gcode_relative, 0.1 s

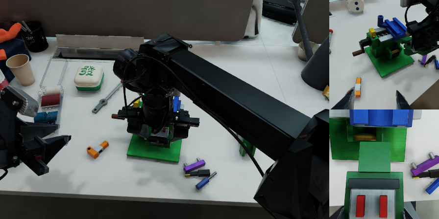R 318 1 143, 14 0 -99, -7 -100 -1, 56. L 252 191 223, 71 -55 -43, -58 -81 8, 43. Camera -32 -36 616, 68 5 -73, 7 -100 0

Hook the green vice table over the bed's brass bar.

T1 G91 G1 X4.0 Y5.8 Z-6.3 A-0.1 B0.6 C0.0 S14.8
T2 G91 G1 X0.0 Y0.0 Z0.0 A0.0 B0.0 C0.0 S42.4
